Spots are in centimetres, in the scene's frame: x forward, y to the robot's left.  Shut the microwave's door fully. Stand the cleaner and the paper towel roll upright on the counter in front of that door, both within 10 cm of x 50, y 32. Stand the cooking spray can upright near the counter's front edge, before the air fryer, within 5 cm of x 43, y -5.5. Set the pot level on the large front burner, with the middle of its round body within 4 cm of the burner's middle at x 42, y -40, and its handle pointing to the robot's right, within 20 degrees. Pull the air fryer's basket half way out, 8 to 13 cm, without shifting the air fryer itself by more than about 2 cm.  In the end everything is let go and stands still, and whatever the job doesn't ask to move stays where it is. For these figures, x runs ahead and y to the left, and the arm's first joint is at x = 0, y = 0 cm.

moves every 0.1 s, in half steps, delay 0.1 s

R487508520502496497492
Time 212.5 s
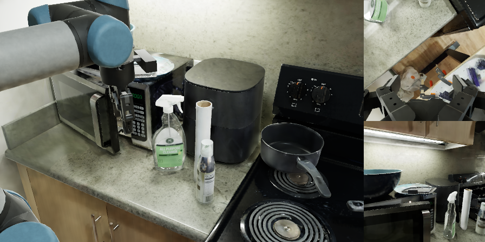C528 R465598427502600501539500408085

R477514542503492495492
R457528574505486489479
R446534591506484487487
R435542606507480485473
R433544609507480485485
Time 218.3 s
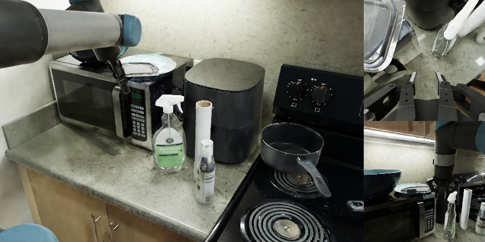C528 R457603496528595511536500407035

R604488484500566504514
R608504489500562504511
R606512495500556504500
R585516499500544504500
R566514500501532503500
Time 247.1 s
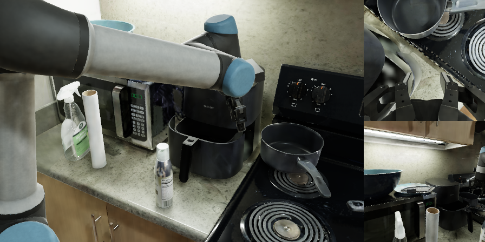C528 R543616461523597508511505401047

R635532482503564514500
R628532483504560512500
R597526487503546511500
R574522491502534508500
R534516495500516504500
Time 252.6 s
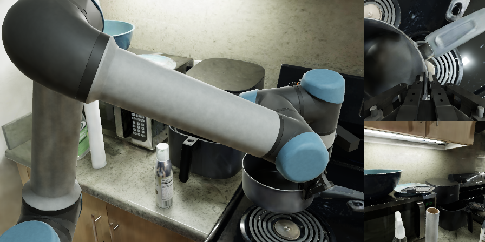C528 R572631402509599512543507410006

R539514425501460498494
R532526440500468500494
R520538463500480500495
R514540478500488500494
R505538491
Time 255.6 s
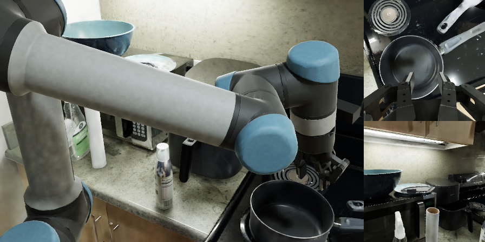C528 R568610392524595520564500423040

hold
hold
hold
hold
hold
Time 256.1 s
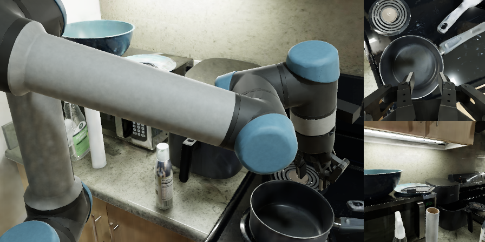C528 R568610392524595520564500423040

hold
hold
hold
hold
hold
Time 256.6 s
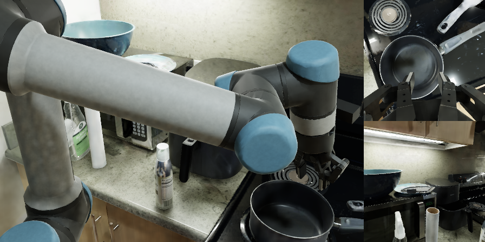C528 R568610392524595520564500423040

done
